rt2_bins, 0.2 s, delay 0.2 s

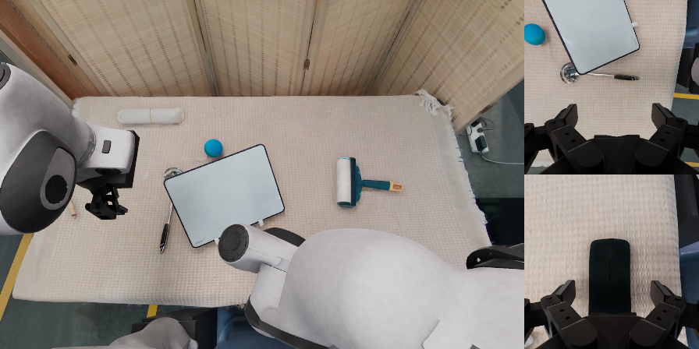R 199 -83 44, -4 -34 -94, -100 8 1, 85. L 333 253 327, 1 1 -100, -100 1 -1, 85. Camera 130 -30 870, 38 0 -92, -4 -100 -1

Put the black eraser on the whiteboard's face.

0 128 126 123 127 128 128 120 128 128 128 128 128 128 0
